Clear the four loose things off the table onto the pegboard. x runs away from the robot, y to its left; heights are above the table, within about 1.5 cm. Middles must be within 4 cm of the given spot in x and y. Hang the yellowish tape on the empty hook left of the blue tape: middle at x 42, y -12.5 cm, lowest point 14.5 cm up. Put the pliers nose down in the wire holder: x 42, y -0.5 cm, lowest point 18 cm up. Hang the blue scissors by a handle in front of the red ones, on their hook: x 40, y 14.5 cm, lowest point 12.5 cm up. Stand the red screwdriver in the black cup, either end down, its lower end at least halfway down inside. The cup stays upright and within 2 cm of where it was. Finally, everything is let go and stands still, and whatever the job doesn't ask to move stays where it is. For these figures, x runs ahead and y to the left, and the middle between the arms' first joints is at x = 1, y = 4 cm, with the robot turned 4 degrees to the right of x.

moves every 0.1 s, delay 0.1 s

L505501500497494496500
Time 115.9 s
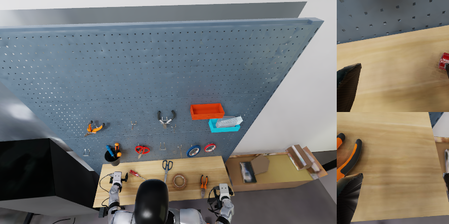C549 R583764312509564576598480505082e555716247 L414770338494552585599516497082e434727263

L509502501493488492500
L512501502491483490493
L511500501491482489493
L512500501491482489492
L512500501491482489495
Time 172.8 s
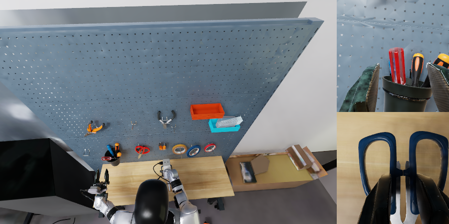C549 R492769341491589544598501518025e519724286 L404711322498454589600495500045e443730260

R469447499523488504490
R470454495523488505490
R471456493524488505490
R473459493524490505490
R473460493525490506490
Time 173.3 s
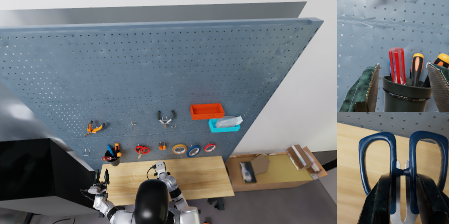C549 R481752336478573565594497535025e519728278 L404711322498454589600495500045e443730260

R473461493525491508490
R473461492525491509490
R471460494524493512490
R471460496523494514490
R472459500521496517490
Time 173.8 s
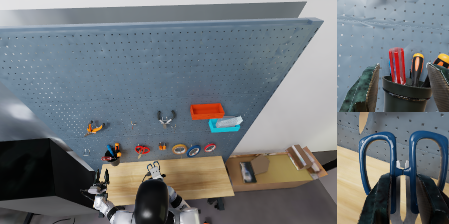C549 R471740332464546581589492544025e524729273 L404711322498454589600495500045e443730260

R473460503520497518490
R475463510516500520490
R475464515513502522490
R478466521509504524490
R488477516505503516490e487496509 Le500500499
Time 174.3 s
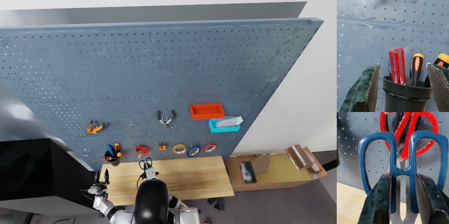C549 R459726334454516587589506545025e521729273 L404711322498454589600495500045e443730260

R491480519504504516490
R494485512502503512490
R496489507501502509490
R501493503501501504490
R500492501502500504490
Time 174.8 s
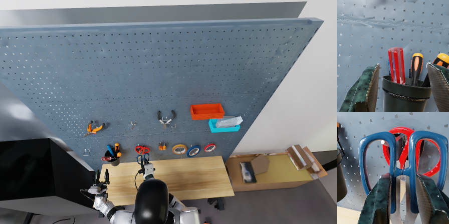C549 R456721340456507590589518542025e516728276 L404711322498454589600495499045e443730260

R499492501502500503490
R499492501502500503490
R499494501
R499495501
R500497500
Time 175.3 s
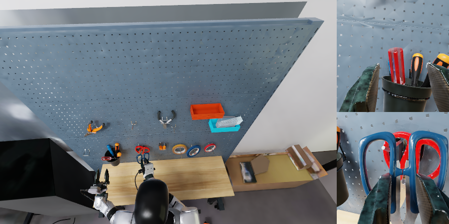C549 R456719340456505590589519542025e515728276 L404711322498454589600495499045e443730260

hold
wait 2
R499500504499501502490
R498500508499502503490
R497501512499503504490
R499503508499502502490e496497505 Le500500499
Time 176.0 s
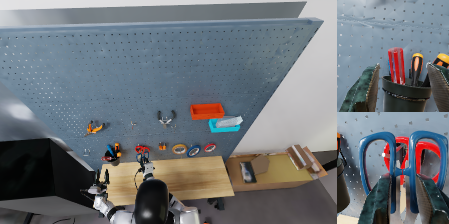C549 R455718342458503591589522540025e514727277 L404711322498454589600495499045e443730260

R499503508499503503490
R500503505e500498506 Le500500499
R499505507498503503490
R499504504499502502490e499498505 Le500500500
R497506505498503504490
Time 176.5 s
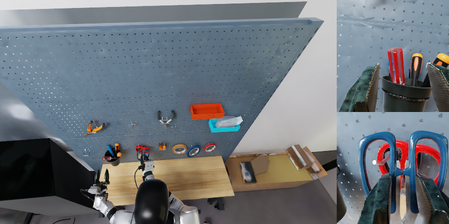C549 R455719346461503592589527536025e513726279 L404711322499454589600495499045e443730260

R498504503499503503490e497498504 Le500500500
R499504502e500498505 Le500500500
R499505503499503503490
R498505502499502502490e497498503 Le500500500
R497507504498504504490
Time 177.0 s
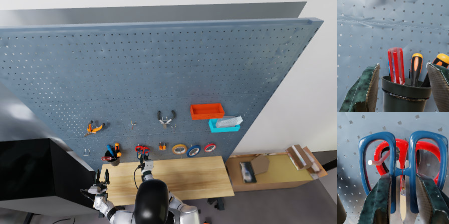C549 R455720347465502594589532532025e511725281 L404711322499454589600495499045e443730260

R499504503499503503490e496497504 Le500500500
R499504502e499497505 Le500500500
R499504504499502502490
R498504502e497497504 Le500500500
R498505504498504503490
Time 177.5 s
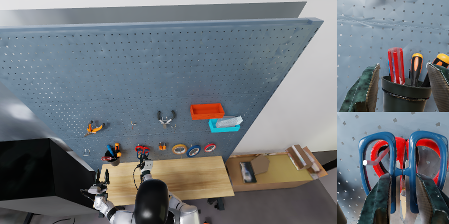C549 R454721349469503595588537528025e509724282 L404711322499454589600495499045e443730260

R499504504499504504490
R499505503499503502490e494496503 Le500500500
R501504505499504503490
R499502503499502502490e496496505 Le500500500
R498505503498503503490
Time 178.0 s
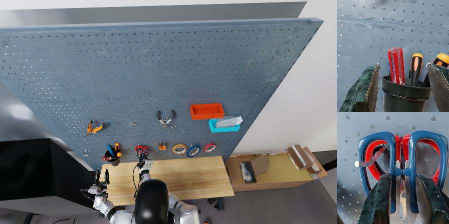C549 R454722351474503596587544522025e506722283 L404711322499454589600495499045e443730260

R499503503499503501490e496496504 Le500500500
R498505503498503502490
R500503502
R499503501
hold
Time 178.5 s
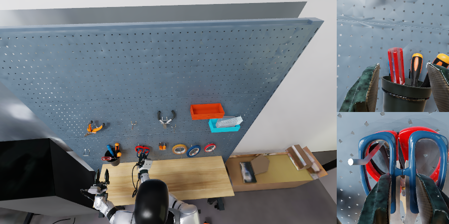C549 R453723352477505597586547518025e504720284 L404711322499454589600495499045e443730260

hold
hold
hold
hold
hold
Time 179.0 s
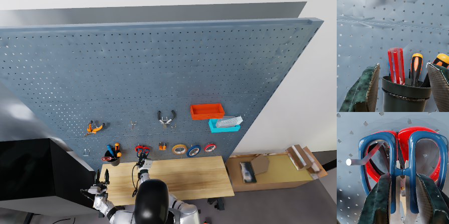C549 R454723352477505597587547518025e504720284 L404711322499454589600495499045e443730260

hold
R500499500501500500514
R500499500501500500513
R500499500500500500510
hold
hold
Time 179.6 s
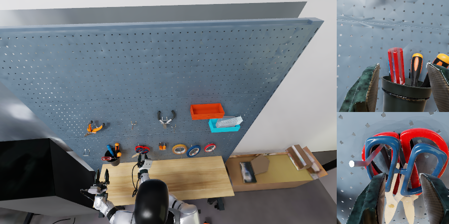C549 R453723352477504597586547518036e504720284 L404711322499454589600495499045e443730260

hold
Re500499501 Le500500499
R503501494
R504501489
R505498483
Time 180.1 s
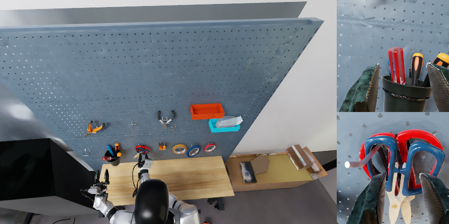C549 R455723352478505597587547517036e505721284 L404711322498454589600495499045e443730260

R505494482
R509488481
R512484482
R515481482
R515481482
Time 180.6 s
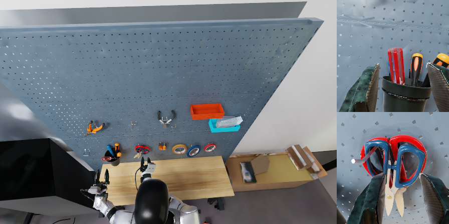C549 R460720344478505597587546517036e512725280 L404711322499454589600495499045e443730260

R509487487
R503494493
R500500498
R501502499
R501502499
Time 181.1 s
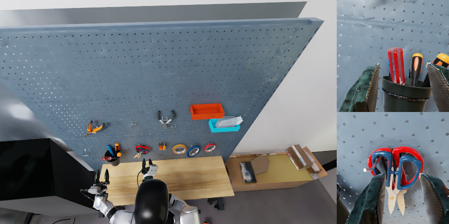C549 R462715340477504597586547519036e516727279 L404711322499454589600495499045e443730260

R501502500
R500502500
hold
hold
hold
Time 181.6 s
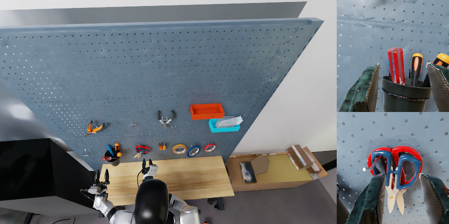C549 R463716340477504597586547519036e516727279 L404711322499454589600495499045e443730260

hold
hold
hold
hold
hold
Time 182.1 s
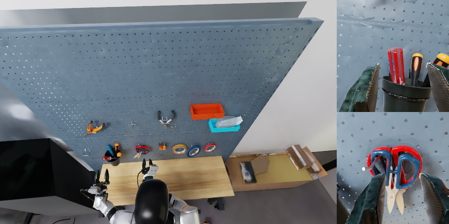C549 R463716340477504597587547518036e516727279 L404711322499454589600495499045e443730260

hold
hold
hold
hold
hold
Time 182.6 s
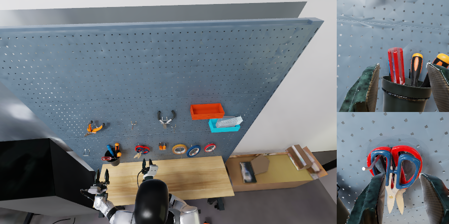C549 R463716340477504597587547518036e516727279 L404711322499454589600495499045e443730260

done
